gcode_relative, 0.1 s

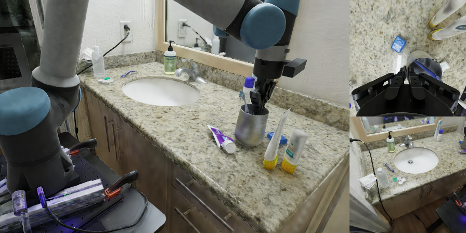R 521 -331 98, 5 1 -100, -100 0 -5, 5. Camera -93 -545 379, 66 59 -47, 68 -73 3

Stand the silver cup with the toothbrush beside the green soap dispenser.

G91 G1 X0.1 Y-0.1 Z5.2 A0.0 B0.0 C0.0 S0.0
